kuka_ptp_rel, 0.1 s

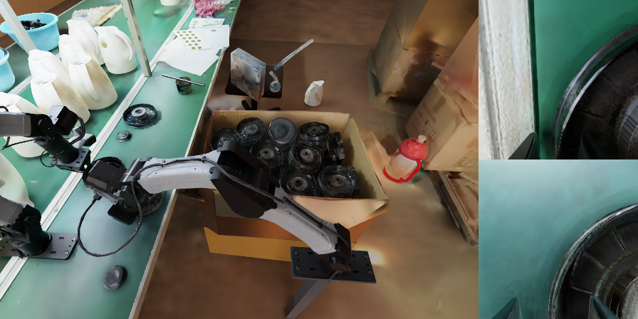R joints 81 141 119 -40 4 6, 103 179 28, 14 44 -89, 96 -28 1, 38. L joints -4 82 42 -39 0 -1, 253 383 23, 18 -1 -98, -5 -100 0, 23. Camera -230 -170 672, 65 4 -76, 6 -100 0

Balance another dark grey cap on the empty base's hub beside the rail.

R: PTP_REL {A1 -0.04, A2 -0.23, A3 0.56, A4 -0.34, A5 -0.02, A6 -0.04}
R: GRIP(37.8)
L: PTP_REL {A1 -0.24, A2 -0.62, A3 0.70, A4 -0.94, A5 -0.32, A6 -0.13}
L: GRIP(23.5)
